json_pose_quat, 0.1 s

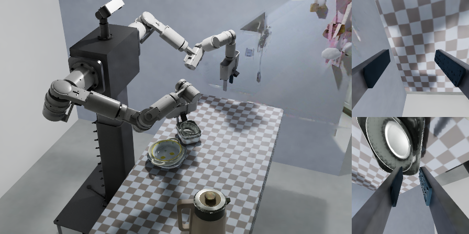R 321 107 115, -14 41 -90, -78 -61 -16, 24. L 473 461 161, -2 16 -99, -19 -97 -16, 69. Camera 872 -1471 1280, -28 78 -56, 94 34 0
{"right": {"position": [0.321, 0.107, 0.115], "rotation": [0.162, -0.884, 0.410, 0.156], "gripper": 0.024}, "left": {"position": [0.473, 0.461, 0.161], "rotation": [0.080, -0.992, 0.096, 0.017], "gripper": 0.069}}

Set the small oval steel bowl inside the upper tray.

{"right": {"position": [0.325, 0.091, 0.146], "rotation": [0.158, -0.880, 0.423, 0.146], "gripper": 0.066}, "left": {"gripper": 0.070}}
